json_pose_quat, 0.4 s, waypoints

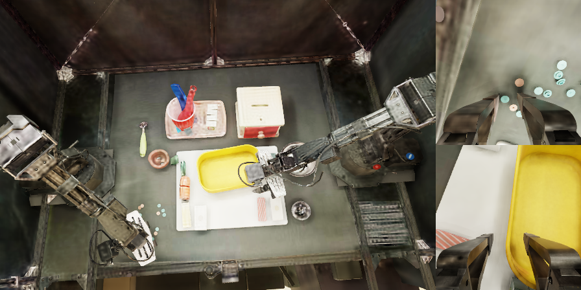R -74 -93 51, -12 53 -84, 97 25 2, 40. L -219 245 12, 0 1 -100, 93 38 1, 23. Camera -289 27 976, 36 -2 -93, -6 -100 -1
{"right": {"position": [-0.074, -0.093, 0.051], "rotation": [0.220, -0.586, -0.758, -0.183], "gripper": 0.040}, "left": {"position": [-0.219, 0.245, 0.012], "rotation": [0.000, -0.558, -0.830, -0.004], "gripper": 0.023}}

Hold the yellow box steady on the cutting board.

{"right": {"position": [-0.075, -0.088, 0.056], "rotation": [0.224, -0.583, -0.758, -0.187], "gripper": 0.000}, "left": {"position": [-0.223, 0.246, 0.010], "rotation": [0.001, -0.558, -0.830, -0.002], "gripper": 0.000}}
